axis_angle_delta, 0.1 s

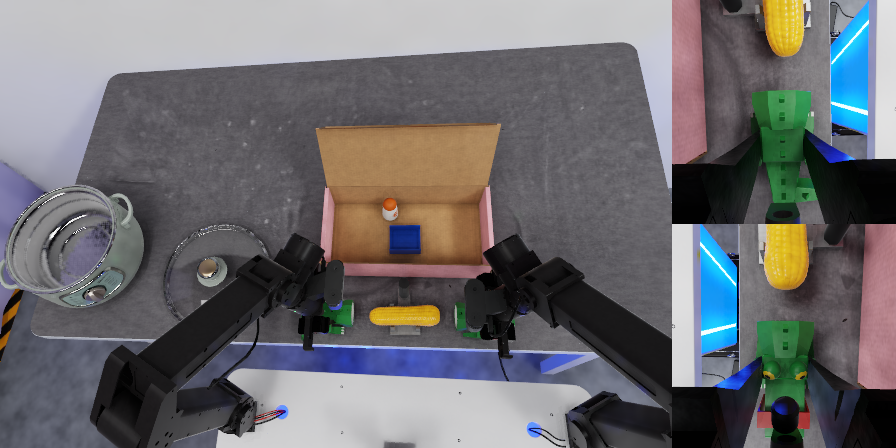R 189 -139 48, 0 33 -94, 100 -1 -1, 38. L 194 140 47, -1 -33 -94, -100 2 0, 36. Camera -13 2 944, 40 14 -91, 4 -99 -13

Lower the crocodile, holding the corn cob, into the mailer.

right position: 0.2 1.5 0.3; rotation: 0.04 0.04 1.00 0.4; gripper: 0.0
left position: -0.4 -1.8 0.2; rotation: -0.37 0.03 0.93 1.5; gripper: 0.0
